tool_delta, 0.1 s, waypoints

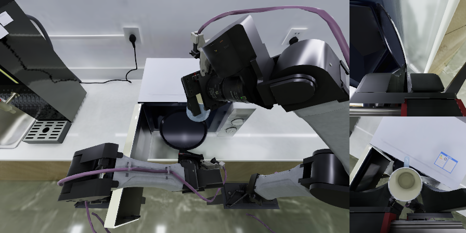R 77 309 268, -35 67 65, 88 -1 48, 79. L 34 588 211, 10 58 81, -5 81 -58, 4. Camera 668, 0 83 56, 100 0 0

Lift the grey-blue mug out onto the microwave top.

R522516496499505502459 L487502514497497502496
